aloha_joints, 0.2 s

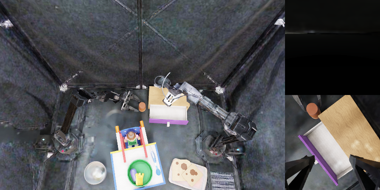R joints -38 -7 5 -1 76 0, 234 -176 240, 16 19 -97, 78 -62 1, 63. L joints 55 45 11 -99 72 146, 272 12 32, -33 -93 -15, 94 -33 -1, 64. Camera -231 -23 1260, 43 1 -90, 2 -100 0
[0.956, 0.792, 0.184, -1.729, 1.264, 2.542, 0.98, -0.663, -0.122, 0.095, -0.010, 1.329, -0.006, 0.96]

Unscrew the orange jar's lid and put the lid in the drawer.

[0.925, 0.820, 0.156, -1.751, 1.247, 2.556, 0.99, -0.663, -0.122, 0.095, -0.010, 1.328, -0.005, 0.98]
